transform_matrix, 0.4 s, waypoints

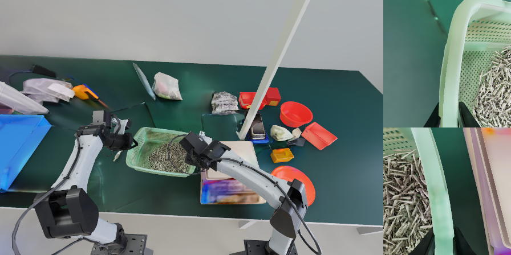R 318 16 192, 47 14 -87, -15 -96 -24, 15. L 368 299 204, 42 -38 -83, -6 -92 39, 15. Camera -49 36 865, 63 0 -78, 4 -100 3
right matrix: 0.870 -0.152 0.469 0.318 -0.244 -0.960 0.140 0.016 0.429 -0.236 -0.872 0.192; gripper: 0.015
left matrix: 0.906 -0.064 0.419 0.368 0.109 -0.920 -0.376 0.299 0.409 0.386 -0.827 0.204; gripper: 0.015

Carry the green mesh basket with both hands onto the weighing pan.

right matrix: 0.874 -0.092 0.477 0.332 -0.197 -0.965 0.174 -0.083 0.444 -0.246 -0.861 0.233; gripper: 0.000
left matrix: 0.892 -0.001 0.452 0.368 0.165 -0.930 -0.328 0.201 0.421 0.368 -0.829 0.248; gripper: 0.000
